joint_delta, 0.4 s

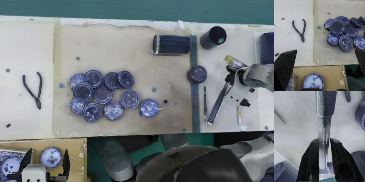R joints 71 -106 -45 -7 -17 -29 42, 158 -320 72, 5 -6 -100, 74 67 -1, 14. L joints 22 40 72 -46 -21 72 -81, 161 276 181, 73 -34 -59, -38 -92 7, 82. Camera 212 137 863, 3 -18 -98, -35 -92 16

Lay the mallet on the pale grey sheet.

R555361531552292455259486
